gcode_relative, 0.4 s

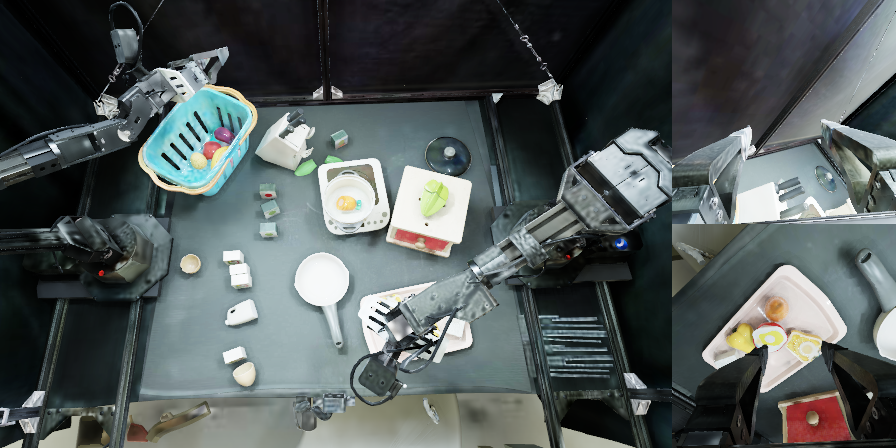R -191 -121 106, -1 1 -100, 55 84 0, 49. L 292 203 314, 79 -61 -5, -46 -65 60, 68. Camera -267 -13 872, 36 0 -93, -3 -100 -1

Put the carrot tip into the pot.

T1 G91 G1 X-3.3 Y-1.0 Z-1.9 A-0.2 B-0.2 C1.6 S52.9
